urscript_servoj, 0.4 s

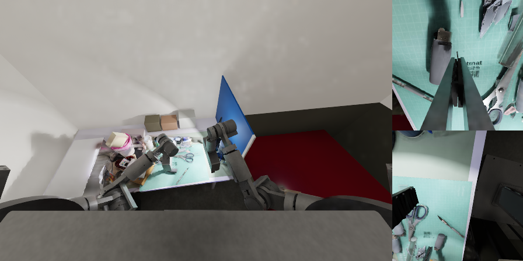R joints 127 -111 -93 -72 -27 115 100, 425 -90 153, 2 -7 -100, -98 -22 0, 96. L joints 59 100 -58 -68 -4 104 -146, 469 172 46, 0 0 -100, 100 10 0, 0. Torso joints 153. Base. Camera 62 -1 898, 64 0 -77, 0 -100 0
servoj([2.2158, -1.9326, -1.6287, -1.2554, -0.4696, 2.0027, 1.7451]) # right
rq_move(0) # right
servoj([1.0364, 1.7443, -1.0111, -1.1800, -0.0614, 1.8225, -2.5421]) # left
rq_move(254) # left
set_torso([0.153])
set_base([0.000, 0.000, 0.0000])

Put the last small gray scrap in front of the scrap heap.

servoj([1.1108, 1.6607, -1.0495, -1.2807, -0.0613, 1.8173, -2.5096]) # left
rq_move(255) # left
